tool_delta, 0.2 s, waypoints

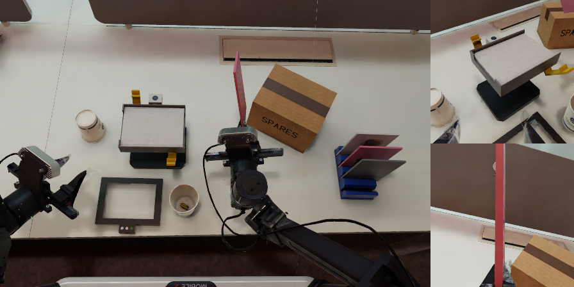R 104 722 374, 2 2 100, 97 -26 -1, 5. L -246 707 264, 53 38 76, 82 0 -57, 49. Camera 957, 5 91 41, 100 -6 0

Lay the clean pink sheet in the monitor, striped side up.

R506489496508504481495 L500500500500500500501
